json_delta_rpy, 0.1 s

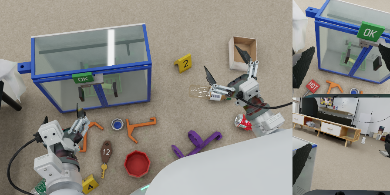R 435 -230 444, 95 29 16, 25 -95 20, 101. L 400 220 409, 91 -1 -42, 6 -98 17, 91. Camera 103 66 1172, 34 -9 -94, -25 -97 0

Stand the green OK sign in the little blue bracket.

{"left": {"position": {"x": 11.3, "y": -12.4, "z": -2.7}, "rotation": {"roll": 2.2, "pitch": -0.2, "yaw": -2.2}, "grip": 0.89}}
